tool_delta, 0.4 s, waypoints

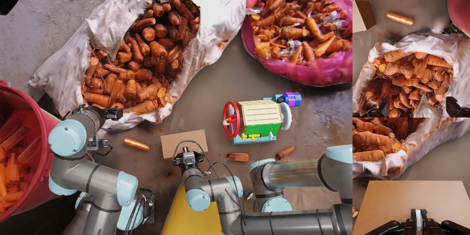R 51 1109 121, -10 77 64, 99 0 16, 9. L -243 831 236, 0 87 49, -100 0 2, 88. Camera 1256, 1 97 24, 100 -1 0

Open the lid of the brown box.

R512500497501489501491
